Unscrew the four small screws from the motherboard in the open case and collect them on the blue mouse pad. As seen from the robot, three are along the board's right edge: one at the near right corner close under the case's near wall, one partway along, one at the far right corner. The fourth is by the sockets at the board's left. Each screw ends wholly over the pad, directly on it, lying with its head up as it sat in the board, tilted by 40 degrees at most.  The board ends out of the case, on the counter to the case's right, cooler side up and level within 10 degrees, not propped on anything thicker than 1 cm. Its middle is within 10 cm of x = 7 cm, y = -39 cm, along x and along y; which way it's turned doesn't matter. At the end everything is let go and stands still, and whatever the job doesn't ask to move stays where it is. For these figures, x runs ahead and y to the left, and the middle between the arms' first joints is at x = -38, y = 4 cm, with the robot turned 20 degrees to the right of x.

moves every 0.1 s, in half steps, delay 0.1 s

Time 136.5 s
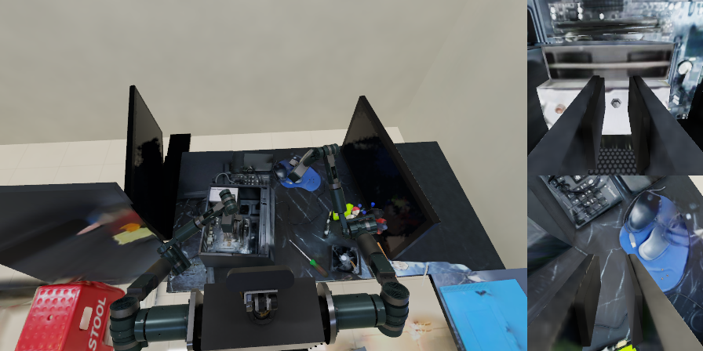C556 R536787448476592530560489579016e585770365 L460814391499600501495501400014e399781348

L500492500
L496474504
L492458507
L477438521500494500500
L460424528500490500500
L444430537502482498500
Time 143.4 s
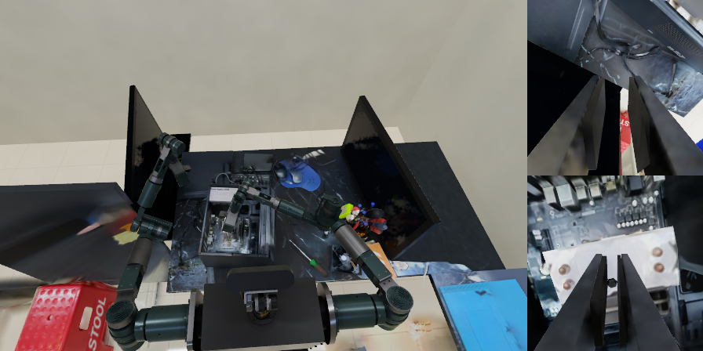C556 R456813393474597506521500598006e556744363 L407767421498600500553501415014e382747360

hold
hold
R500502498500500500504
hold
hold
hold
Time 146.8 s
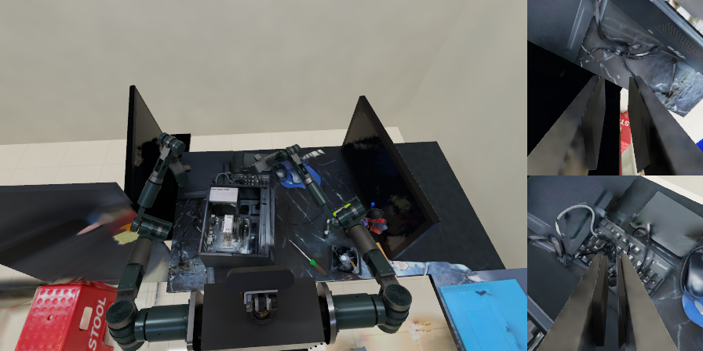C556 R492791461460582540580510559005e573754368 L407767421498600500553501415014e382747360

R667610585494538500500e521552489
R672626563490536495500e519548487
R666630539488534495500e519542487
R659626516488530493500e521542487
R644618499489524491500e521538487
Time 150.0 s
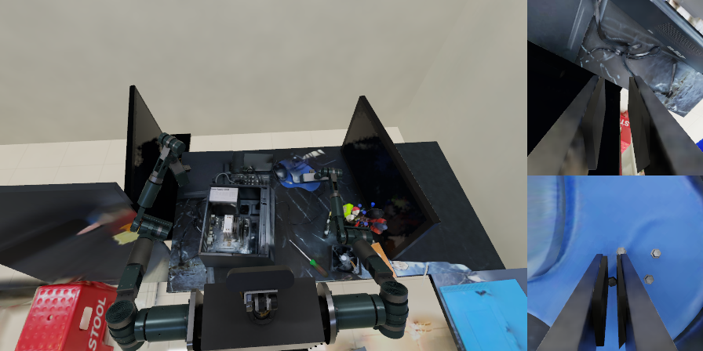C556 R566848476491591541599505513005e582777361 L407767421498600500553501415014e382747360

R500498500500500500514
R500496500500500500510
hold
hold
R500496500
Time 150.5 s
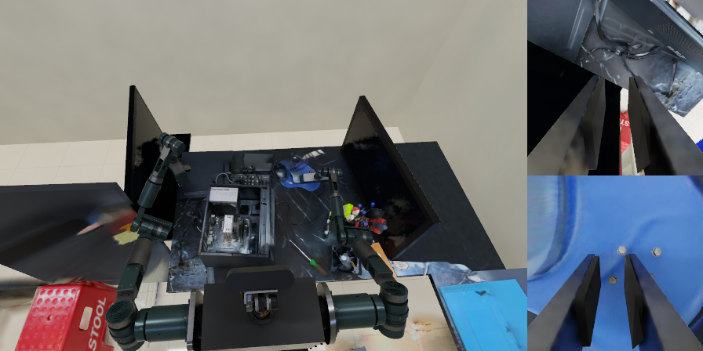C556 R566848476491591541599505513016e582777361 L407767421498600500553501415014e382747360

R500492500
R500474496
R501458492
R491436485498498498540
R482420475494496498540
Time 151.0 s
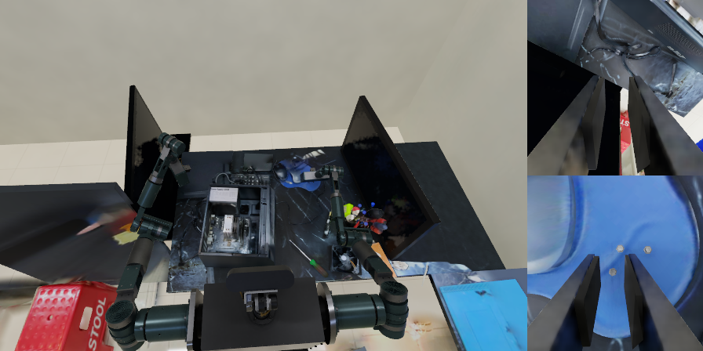C556 R566841474491591540599504513027e582778360 L407767421498600500553501415014e382747360

R466420470492494496540
R452426465488492493525
R448426465486492493507
R448426467488492495500
R448428465488490495500
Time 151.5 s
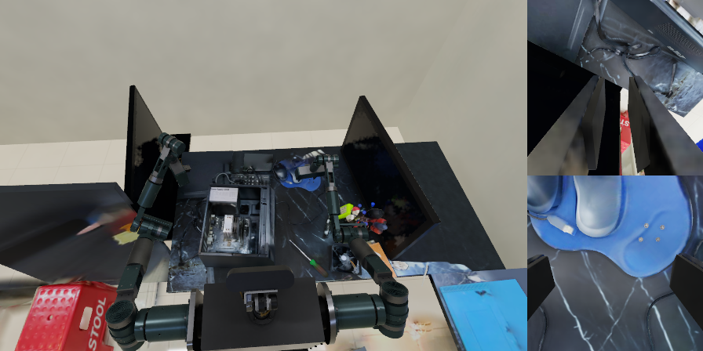C556 R556822464494596528598501519080e577773362 L407767421498600500553501415014e382747360

R448428463486490493500
R456438471490494493500
R463448480492494496500
R477466485494496498500
R483476491496498500500
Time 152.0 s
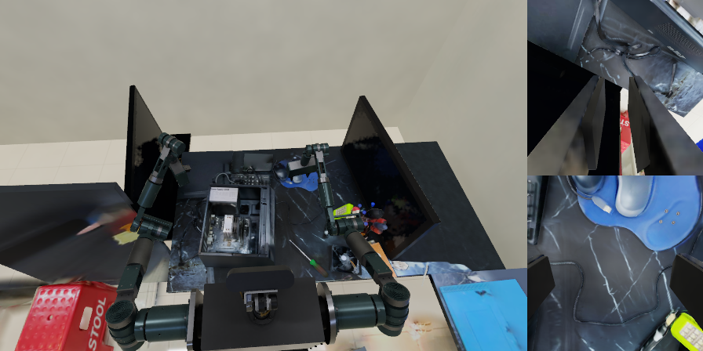C556 R544806456497598517597498525080e570762365 L407767421498600500553501415014e382747360

R492488496e508490506
R498494500e512498503
hold
hold
hold
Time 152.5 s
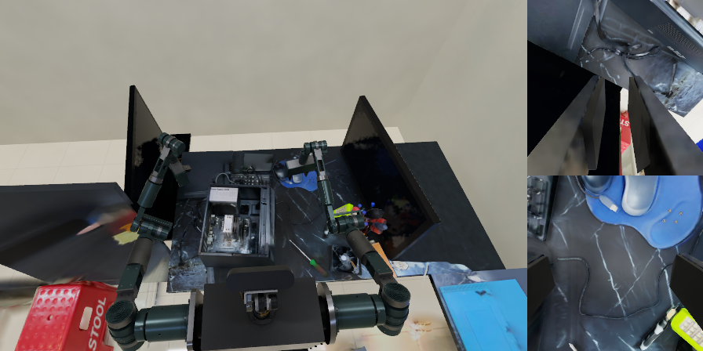C556 R542804455497599516596499526080e570760366 L407767421498600500553501415014e382747360

R496498500e500502498
R482490499504502500500e498502498
R464480498506504502500e494500498
R448474495508506504500e492496497
R430466492510506507500e490494497
R419462487509506509500e488490499
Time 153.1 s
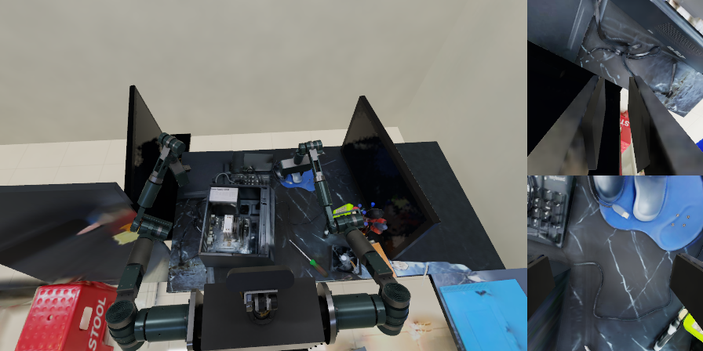C556 R534799454495598520598500522080e569759366 L407767421498600500553501415014e382747360

R407458478509508509500e488488499
R398458465509508509500e486488497
R393458455509506511500e486490497
R387464445507506512500e486488497
R390470433505506512500e486486497
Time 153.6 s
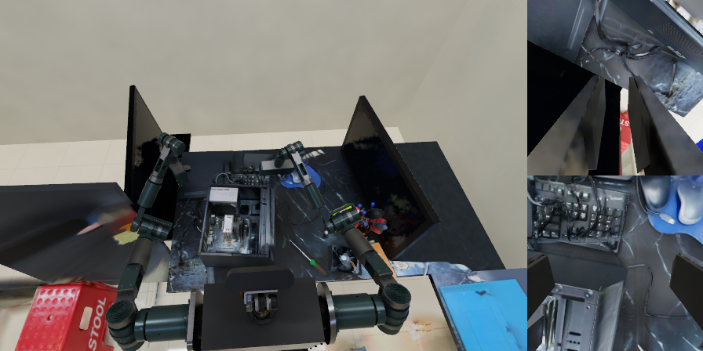C556 R506789445487595529599509514080e566756365 L407767421498600500553501415014e382747360

R393478421503506510500e486486497
R399488413499506508500e486484497
R408496406497504508500e486484497
R420504401497504508500e490486497
R432514400496506504500e490486499
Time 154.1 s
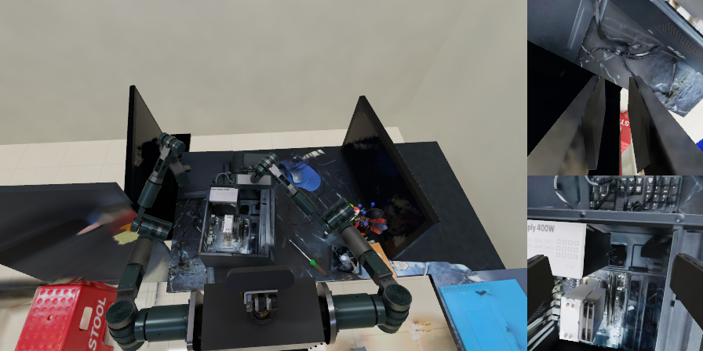C556 R479785422479593530598519507080e562753364 L407767421498600500553501415014e382747360

R446520402494506502500e488484497
R458524405494504500500e492486499
R470530412494506498500e492488499
R479530423494506498500e494490500
R488526433494504498500e496490500
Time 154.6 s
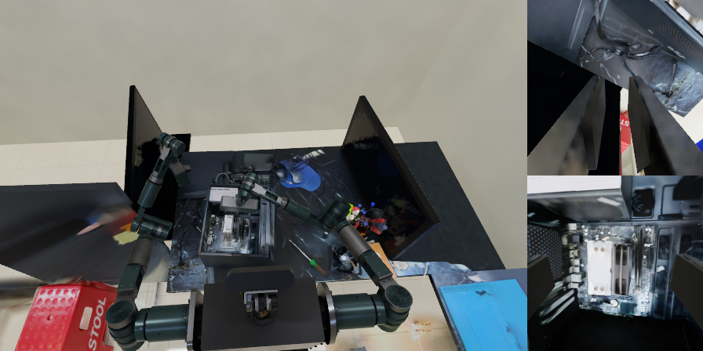C556 R466791396480595526598521499080e560749364 L407767421498600500553501415014e382747360

R493522447494504498500e496492500
R496516464e496494500
R499510480498502498500e498496500
R501504492e498498500
hold
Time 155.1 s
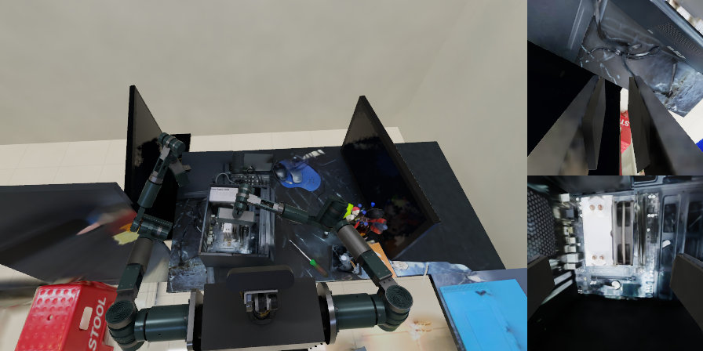C556 R464795385482596522598519496080e559749364 L407767421498600500553501415014e382747360

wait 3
R489534511e494520494
R470614532500502502500e482560475
R468674536e476586460
R483646517498498498500e480570463
R496566500e489530481
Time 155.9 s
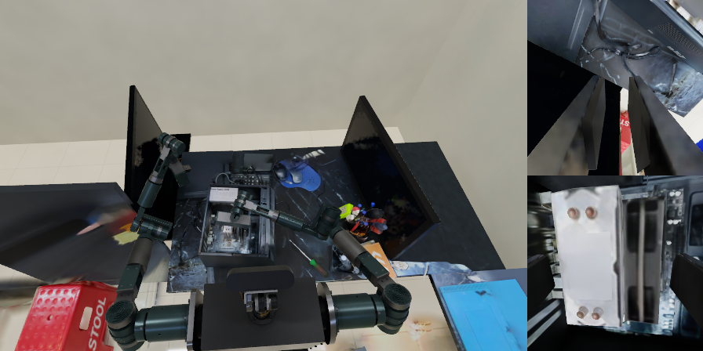C556 R459819392482595523598520495080e556758359 L407767421498600500553501415014e382747360

R498512496
hold
hold
hold
R500500500500500500482
R500500500500500500482
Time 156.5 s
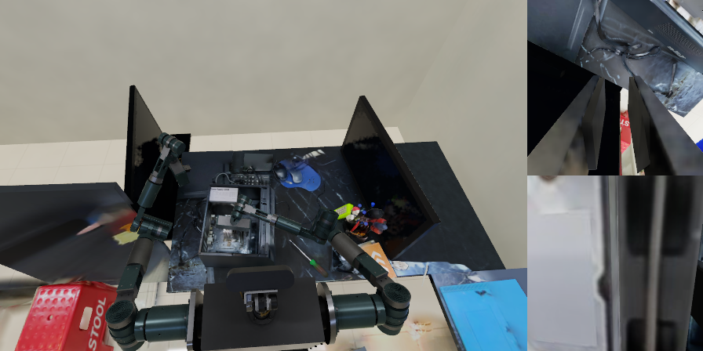C556 R459824391482596522598519496077e555762357 L407767421498600500553501415014e382747360

R500500500500500500488
R500502500500500500488
R500500500500500500488
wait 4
R504498500
R506494500
R512490499
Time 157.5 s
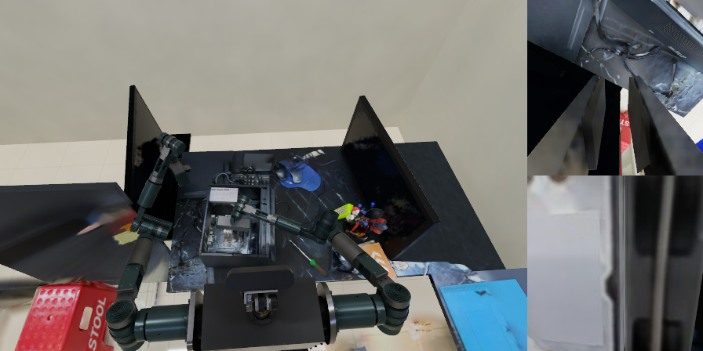C556 R459824391482596522598519497074e555762357 L407767421498600500553501415014e382747360

R514486499
R518480501
R520476499500504500460
R520470499502502500460
R518462501502500502460
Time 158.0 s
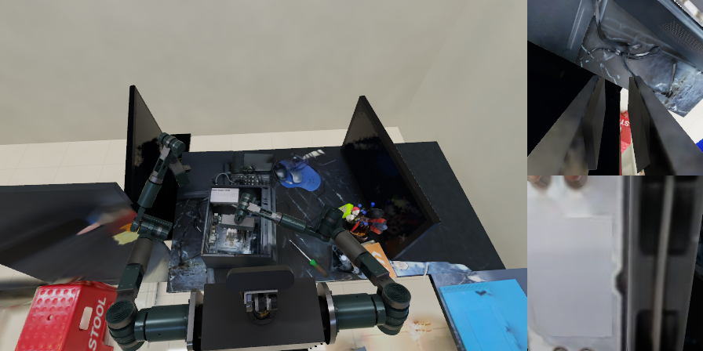C556 R465820390483596522598518496069e559761360 L407767421498600500553501415014e382747360

R514456503500500502460
R508452501500500500460
R500460500e501470512
R498472502e501474510
R500484502
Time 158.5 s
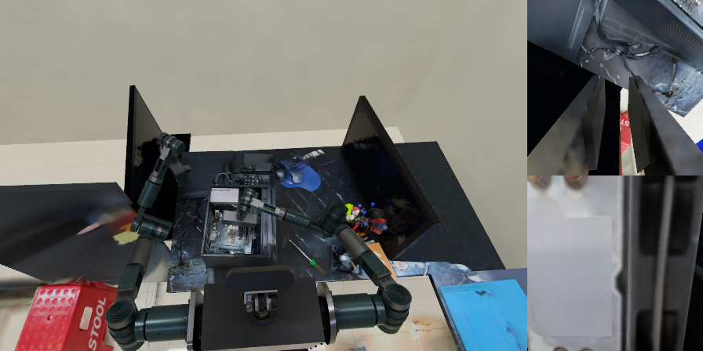C556 R467810390483596522598519496069e562757363 L407767421498600500553501415014e382747360

R500494502
hold
hold
R502490500500498496490
R504480500499496492490
R506468502499496488490
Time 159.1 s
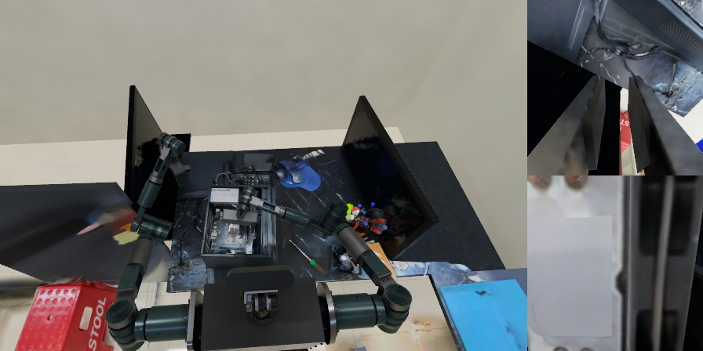C556 R468807390485596522599516496069e561754363 L407767421498600500553501415014e382747360

R510460501499496486490
R504440500499496490490
R500424502
R498418502
R498420502e492442503
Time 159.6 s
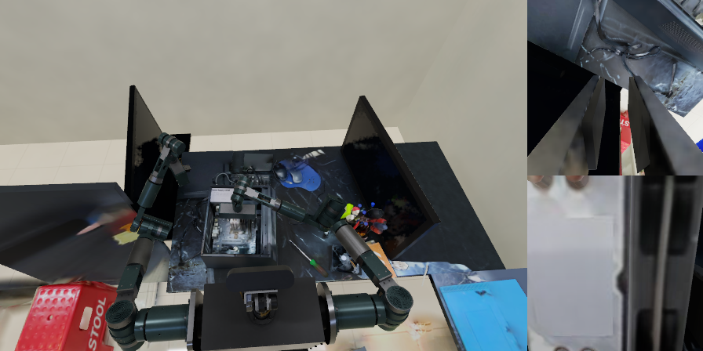C556 R470792390493598520600507499068e556743363 L407767421498600500553501415014e382747360

R498420502e492438501
R500418504
R510422507
R521426509
R525440510
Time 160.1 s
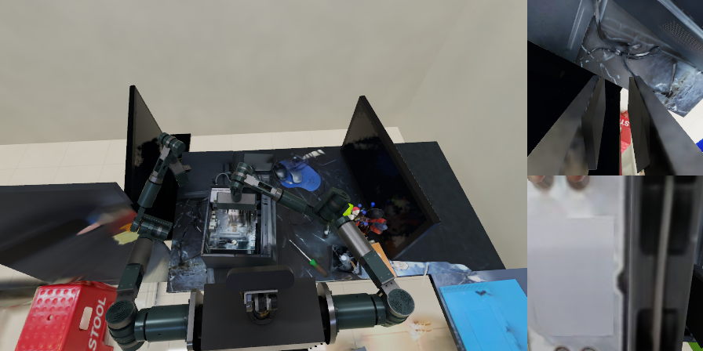C556 R471771391493598520600508499068e555730364 L407767421498600500553501415014e382747360

R523454510
R517470509e516470505
R512478507e512472503
R506488504
hold
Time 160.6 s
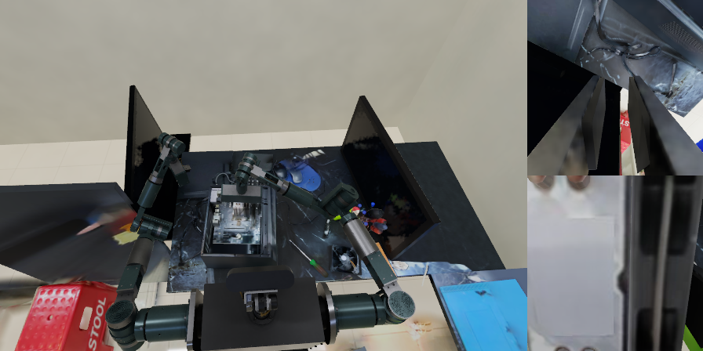C556 R476762393493598520600508499068e559723366 L407767421498600500553501415014e382747360

hold
hold
R511500511e508500503
R540502541500502500490e533502514
R577504577500506500490e565506524
R614508603500508500490e594510530
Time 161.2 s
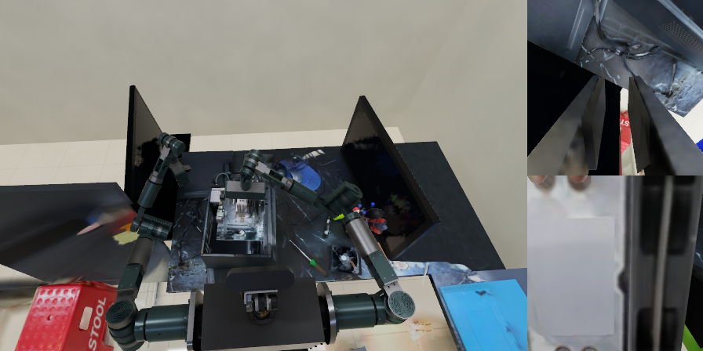C556 R482762399493598520600508499068e565724367 L407767421498600500553501415014e382747360

R647512616502510500490e618512530
R675514619502514500490e637514525
R689516610502514500490e643514513
R694516594502512500490e642514501
R686516572502512498490e629514490
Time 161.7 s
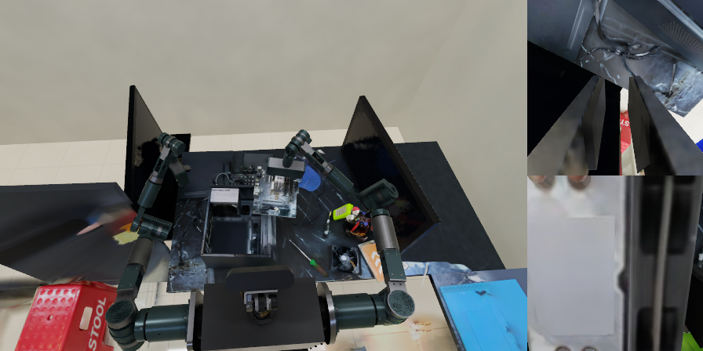C556 R524765428494597523599508490068e596727373 L407767421498600500553501415014e382747360

R667516553500512496490e609510483
R626512534500508498490e583506481
R573506517e549504487
R530502506e518502495
R506500502
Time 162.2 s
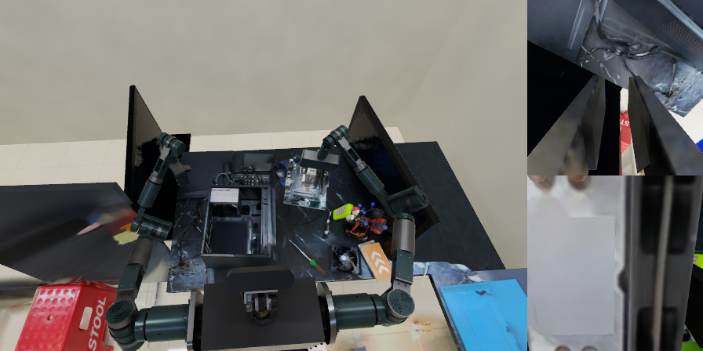C556 R557769438498597523598506483067e619729370 L407767421498600500553501415014e382747360

hold
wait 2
R500532502500502500490e504516498
R502614506502504498490e514558495
R502698496e525600484
R502738472e530616472
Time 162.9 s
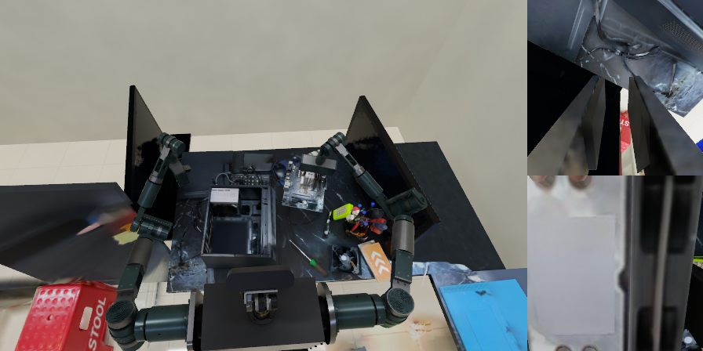C556 R557784440498597526598507482067e621736369 L407767421498600500553501415014e382747360

R501722450496498500490e528606468
R503644456e520568473
R501556478e507526488
R500510496
R500500500
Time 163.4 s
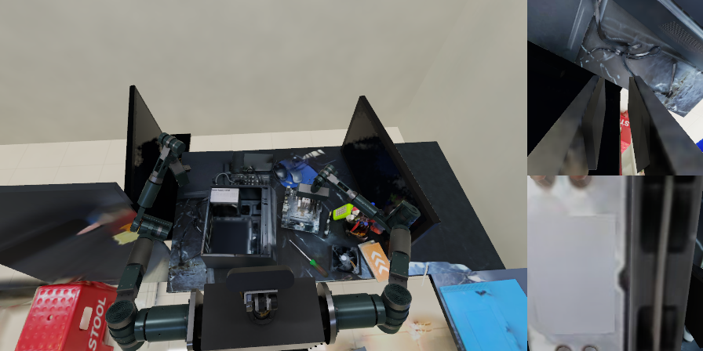C556 R557823432498597524598506483067e626756363 L407767421498600500553501415014e382747360

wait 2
R500502500
R500504500
R500504500
R500504500
R500506500
R500506500
R500506500498500498490
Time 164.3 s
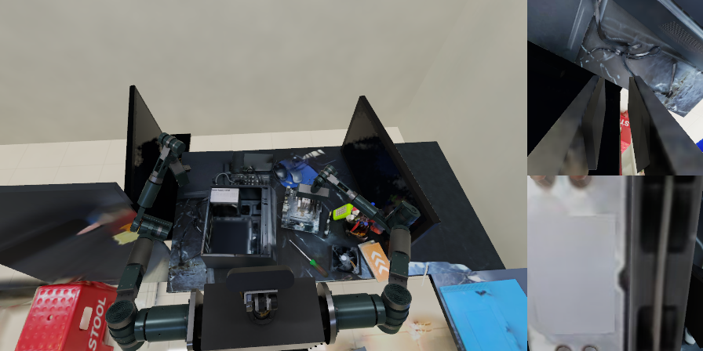C556 R557824432498597524598506482067e626756363 L407767421498600500553501415014e382747360

R500506500
R498504500
R498504500
R500506498
R500506498
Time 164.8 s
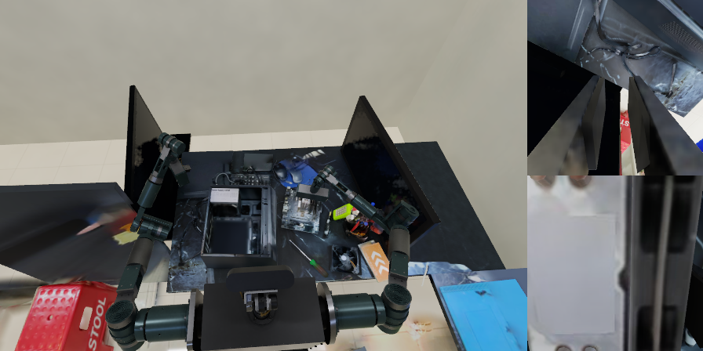C556 R557825432499597523598505482067e625756363 L407767421498600500553501415014e382747360

R500506500
R500506500
R500506500
R500506500
R500504500
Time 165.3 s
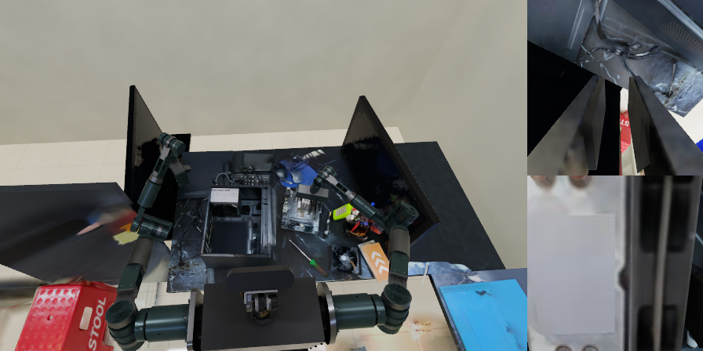C556 R557826432499597524598505482067e625757363 L407767421498600500553501415014e382747360

R498504500
R500506500
R500506498
R500500500
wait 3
R500502498500500500514
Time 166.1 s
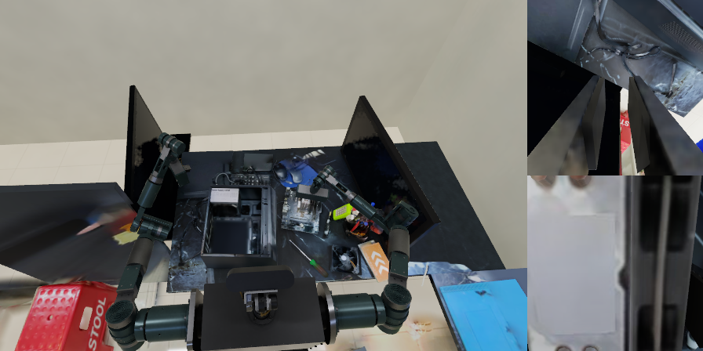C556 R557826432499597524598505483067e625757363 L407767421498600500553501415014e382747360

R500502498500500500514
R500504500500500500508
hold
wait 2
R500486500
R500472500
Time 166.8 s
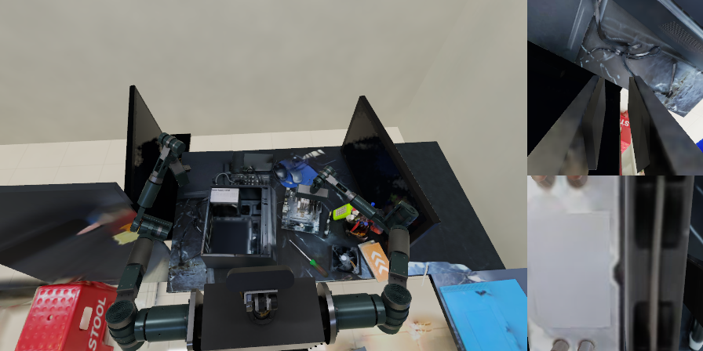C556 R557826432499597524598506482082e626756363 L407767421498600500553501415014e382747360

R500452500
R500436500
R506422496504500500500
R513412491
R521412485508500499500
